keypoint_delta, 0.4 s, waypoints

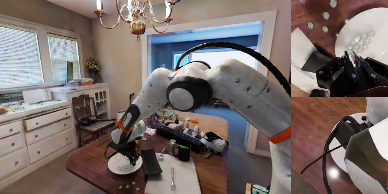R -77 568 760, 12 99 6, -71 4 70, 17. Camera 621, 0 20 98, 100 0 0

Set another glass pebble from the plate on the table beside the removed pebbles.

R521489369463504496496501479
